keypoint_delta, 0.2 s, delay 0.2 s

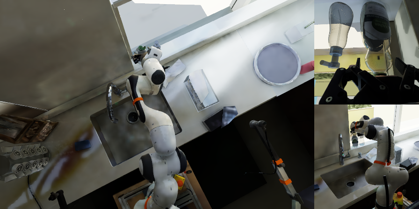R -93 1054 483, -30 66 69, -92 -1 -39, 83. Camera 1332, 0 99 14, 100 0 0

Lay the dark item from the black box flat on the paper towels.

R561480399510516481515503511
